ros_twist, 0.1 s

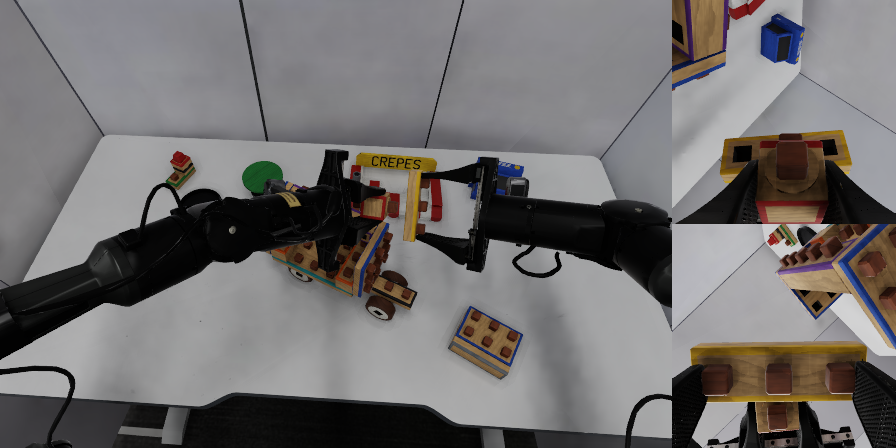R 353 -110 257, 34 88 -32, -68 0 -73, 77. L 337 -32 277, 55 -70 -47, 63 -2 77, 31. Camera 20 -8 695, 56 4 -83, 7 -100 0

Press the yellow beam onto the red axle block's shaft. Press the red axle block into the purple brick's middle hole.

right_twist: {linear: {x: 0.001, y: 0.019, z: 0.002}, angular: {x: 0.00, y: 0.00, z: 0.00}}
right_gripper: {position: 0.036}
left_twist: {linear: {x: 0.018, y: 0.010, z: -0.025}, angular: {x: 0.04, y: 0.06, z: 0.04}}
left_gripper: {position: 0.000}
